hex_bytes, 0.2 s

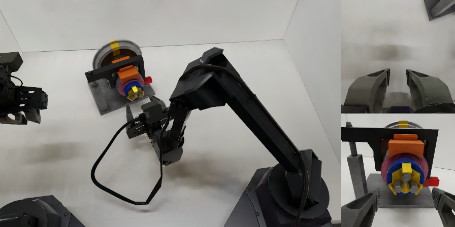R -102 606 456, -45 1 89, 89 0 45, 67. L -353 509 329, -3 99 15, 99 1 13, 27. Camera 715, -1 83 56, 100 1 0

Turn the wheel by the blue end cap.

80180184D800800800000800800800800800800967
